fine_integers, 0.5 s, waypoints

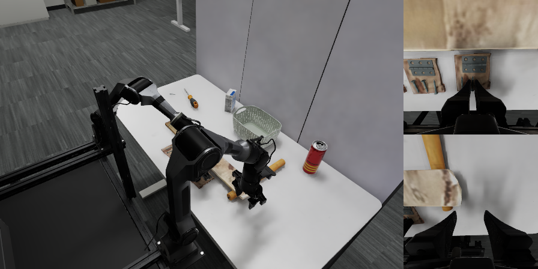R 259 -306 72, -1 1 -100, -1 -100 -1, 56. L 197 -98 18, 0 -1 -100, 0 -100 1, 7. Camera -171 -643 840, 43 61 -67, 82 -58 1
25894,-30649,7228,-31361,187,122,5602,19723,-9785,1848,31327,-62,-67,701

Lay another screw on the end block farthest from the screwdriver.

25919,-30662,7254,-31363,181,114,5555,19778,-9727,4893,31394,-64,-192,1228
